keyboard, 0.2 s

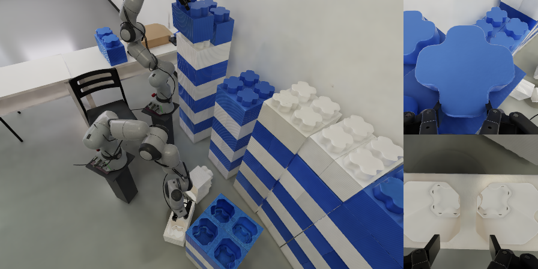R -100 1599 555, -3 100 2, -25 1 -97, 70. L -50 552 1483, 52 84 -13, -25 0 -97, 54. Camera 1866, 4 77 63, 100 -5 0

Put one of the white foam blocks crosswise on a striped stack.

R> a1 f4 L> f1 w3 x39
